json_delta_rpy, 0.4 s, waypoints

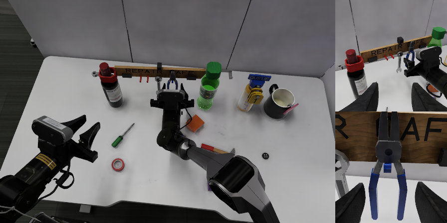R 495 34 150, 98 8 -19, 8 -100 3, 52. L 243 217 343, 88 -34 -34, -36 -93 1, 36. Camera -4 -7 938, 46 5 -89, 12 -99 0

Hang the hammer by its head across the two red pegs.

{"right": {"position": {"x": -27.6, "y": -0.7, "z": 5.7}, "rotation": {"roll": 0.0, "pitch": 0.2, "yaw": 0.3}}, "left": {"rotation": {"roll": -0.1, "pitch": 0.1, "yaw": 0.0}}}
